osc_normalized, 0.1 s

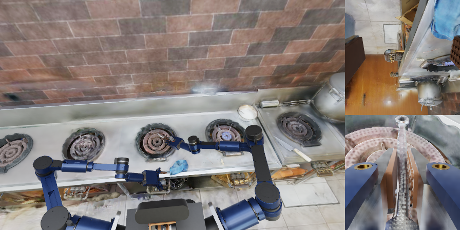R 601 -12 80, 63 59 -50, 72 -69 10, 8. L 263 -8 133, 12 -72 -69, 99 10 7, 73. Camera -108 -28 1222, 64 -4 -77, -8 -100 -2

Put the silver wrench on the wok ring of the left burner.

[0.031, 0.081, -0.052, 0.028, 0.036, -0.047, 1.00, 0.000, 0.000, 0.000, 0.000, 0.000, 0.000, -1.00]
